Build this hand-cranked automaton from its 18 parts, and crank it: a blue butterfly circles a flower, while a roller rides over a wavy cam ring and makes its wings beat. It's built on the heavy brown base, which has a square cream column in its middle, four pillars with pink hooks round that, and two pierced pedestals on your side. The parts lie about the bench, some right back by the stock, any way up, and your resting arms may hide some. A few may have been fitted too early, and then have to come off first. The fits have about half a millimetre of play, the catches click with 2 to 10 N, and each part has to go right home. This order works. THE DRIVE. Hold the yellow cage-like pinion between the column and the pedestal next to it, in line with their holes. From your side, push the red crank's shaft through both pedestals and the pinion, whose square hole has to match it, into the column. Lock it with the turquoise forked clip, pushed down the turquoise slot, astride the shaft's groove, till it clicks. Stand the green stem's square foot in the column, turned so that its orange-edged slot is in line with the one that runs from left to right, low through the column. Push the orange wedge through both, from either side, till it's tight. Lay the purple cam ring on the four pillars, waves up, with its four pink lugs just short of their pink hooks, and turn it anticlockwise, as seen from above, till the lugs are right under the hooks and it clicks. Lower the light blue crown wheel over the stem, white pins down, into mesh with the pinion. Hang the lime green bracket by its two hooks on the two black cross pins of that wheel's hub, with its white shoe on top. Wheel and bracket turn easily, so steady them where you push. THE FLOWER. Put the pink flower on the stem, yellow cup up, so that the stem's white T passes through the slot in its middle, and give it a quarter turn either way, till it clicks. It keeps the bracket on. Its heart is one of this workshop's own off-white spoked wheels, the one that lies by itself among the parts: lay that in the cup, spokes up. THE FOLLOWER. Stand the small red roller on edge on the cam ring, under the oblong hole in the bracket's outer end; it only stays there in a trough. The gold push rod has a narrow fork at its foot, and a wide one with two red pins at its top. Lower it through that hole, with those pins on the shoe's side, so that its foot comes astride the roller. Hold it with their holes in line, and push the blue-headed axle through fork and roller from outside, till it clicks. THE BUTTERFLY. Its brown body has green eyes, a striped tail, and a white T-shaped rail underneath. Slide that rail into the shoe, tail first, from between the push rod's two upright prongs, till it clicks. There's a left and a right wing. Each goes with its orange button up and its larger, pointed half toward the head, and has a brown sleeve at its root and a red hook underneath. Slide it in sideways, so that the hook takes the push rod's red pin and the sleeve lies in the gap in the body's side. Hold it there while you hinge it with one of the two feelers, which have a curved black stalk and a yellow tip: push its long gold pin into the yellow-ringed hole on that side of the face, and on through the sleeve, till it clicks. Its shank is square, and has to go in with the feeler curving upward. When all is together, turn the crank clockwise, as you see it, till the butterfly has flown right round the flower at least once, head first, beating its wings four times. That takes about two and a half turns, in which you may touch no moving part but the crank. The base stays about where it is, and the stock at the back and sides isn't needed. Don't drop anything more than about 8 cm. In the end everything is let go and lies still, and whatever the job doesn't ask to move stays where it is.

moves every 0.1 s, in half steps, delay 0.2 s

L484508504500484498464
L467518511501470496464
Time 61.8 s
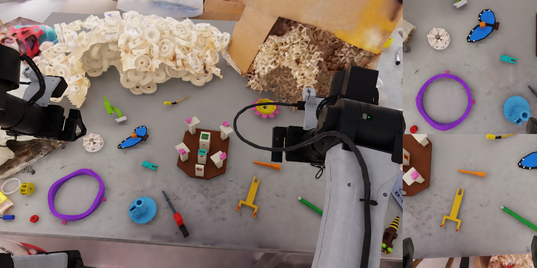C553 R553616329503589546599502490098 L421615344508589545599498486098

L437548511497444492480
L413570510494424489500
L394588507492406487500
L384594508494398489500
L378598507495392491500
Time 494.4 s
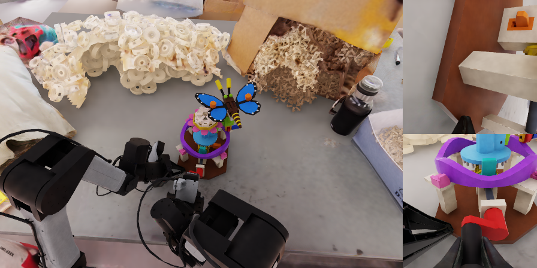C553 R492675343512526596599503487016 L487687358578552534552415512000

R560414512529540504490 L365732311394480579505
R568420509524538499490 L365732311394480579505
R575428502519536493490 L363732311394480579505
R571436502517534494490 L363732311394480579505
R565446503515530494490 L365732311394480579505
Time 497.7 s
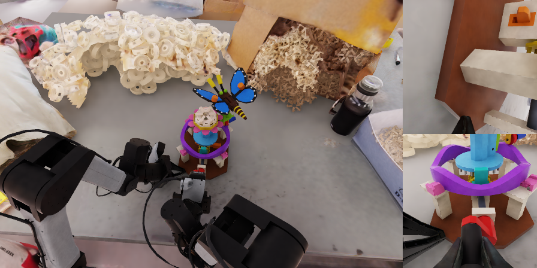C553 R496671342509525596599503490016 L487687356579552533552415511000

R541470506511524490490 L362732319396478581505
R577460505514538488490 L362732319396478581505
R573468502511530488490 L362732319396478581505
R568478499507524491490 L362732319396478581505
R568488499505520491490 L362732319396478581505
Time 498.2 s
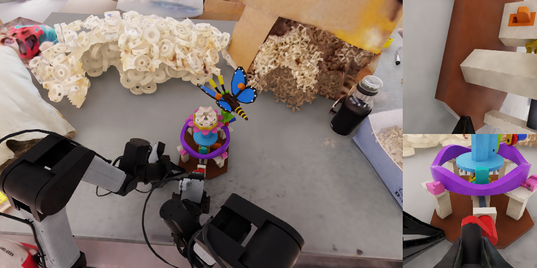C553 R496671342510525596599502489016 L487687356579552533552415511000

R566496497503516492490 L362732319396478581505
R562506496501514490490 L362732319396478581505
R556516494498510486490 L362732319396478581505
R548524493496508486490 L362732319396478581505
R540530495496506486490 L362732319396478581505
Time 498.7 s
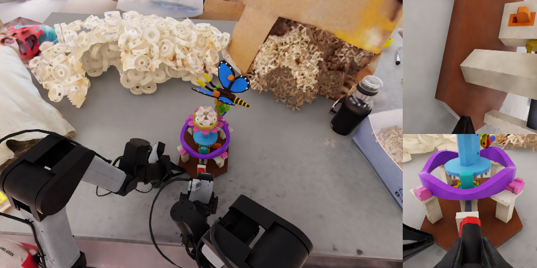C553 R502671341510523597599505489016 L487687356579552533552415511000

R526536496494502489490 L362732319396478581505
R514538496494498489490 L362732319396478581505
R501538496495496491490 L362732319396478581505
R491538495493492491490 L362732319396478581505
R483536496493490493490 L362732319396478581505
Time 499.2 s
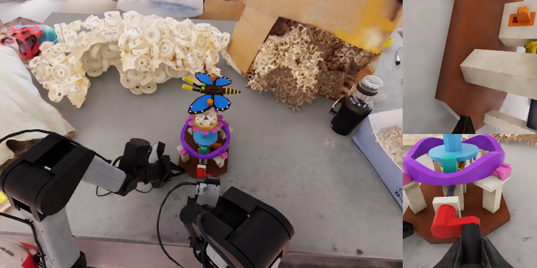C553 R506677341511525596599503488016 L487687356579552533552415511000

R473532498493488495490 L362732319396478581505
R466528501495486497490 L362732319396478581505
R460524501495484497490 L362732319396478581505
R454518502498484498490 L362732319396478581505
R448512505498484500490 L362732319396478581505
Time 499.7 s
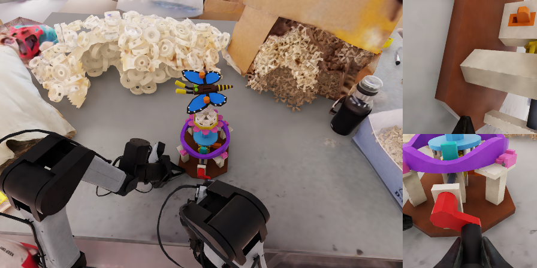C553 R505680341509524597599505489016 L487687356579552533552415511000

R446510505500484500490 L362732319396478581505
R445506508500484500490 L362732319396478581505
R447504507500484500490 L362732319396478581505
R452500507500484500490 L362732319396478581505
R454498506500484500490 L362732317396478581505
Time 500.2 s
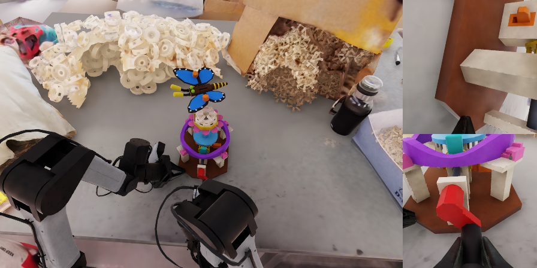C553 R504682341509524597599505489016 L487687356579552533552415511000

R454498506500484500490 L362732319396478581505
R454498506500484500490 L362732319396478581505
R454498506500484500490 L362732319396478581505
R456498506500484502490 L362732319396478581505
R456498506500484502490 L362732319396478581505
R450504505499486496490 L362732319396478581505
R446510503499488490490 L362732319396478581505
R441500508501490494490 L362732319396478581505
R437492511504490501490 L362732319396478581505
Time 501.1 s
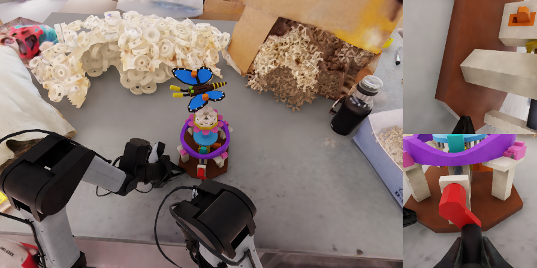C553 R503682341510523597599504488016 L487687356579552533552415511000

R489486508506506497490 L362732319396478581505
R545480504507524491490 L362732319396476581505
R545478504509522493490 L362732319396476581505
R539480505507520493490 L362732319396476581505
R476492505503496504490 L362732319396476581505
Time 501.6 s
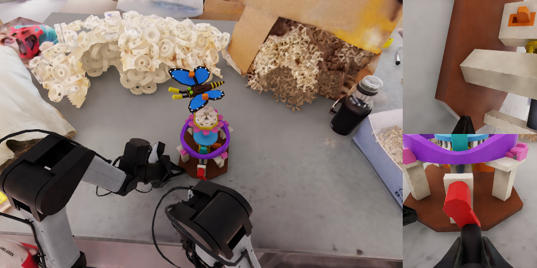C553 R502683341513523596599500487016 L487687356579552533552415511000

R416502507498472512490 L362732319396476581505
R417492511502478514490 L362732319396476581505
R423478515508486515490 L362732319396476581505
R426470516510488517490 L362732319396476581505
R426462518513490518490 L362732319396476581505
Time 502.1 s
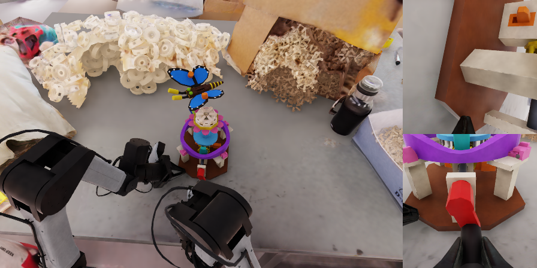C553 R502683341513523596599500487016 L487687356579552533552415511000

R428456518513492520490 L362732319396478581505
R432450519513492522490 L362732317396478579505
R434442519513494524490 L364732317396478579505
R438434521513494524490 L364732317396478579505
R442424520515496524490 L364732317394478579505
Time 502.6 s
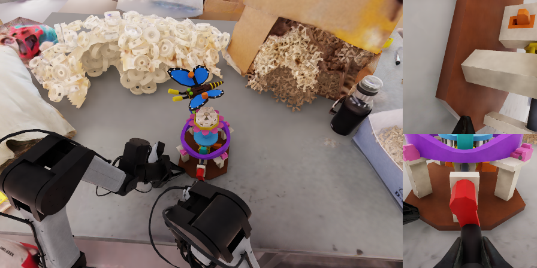C553 R500683341517523596599496484016 L487687357579552533552415511000

R446414522517500524490 L364732317394478579505
R458404520522502525490 L364732317394478579505
R468396520526506527490 L364732317394478579505
R478392519528508528490 L364732317394478579505
R490388517532510526490 L364732317394478579505
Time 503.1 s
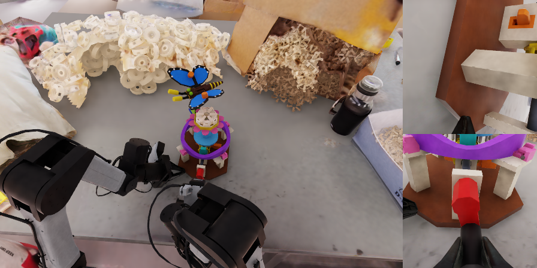C553 R500683341519529594598489484016 L487687357579552533552415511000

R494390517532510526490 L364732317394478579505
R498392514532510524490 L364732317394478579505
R496390515534510528490 L364732317394478579505
R490388516537508531490 L364732317396478579505
R482394517539508531490 L364732317394478579505
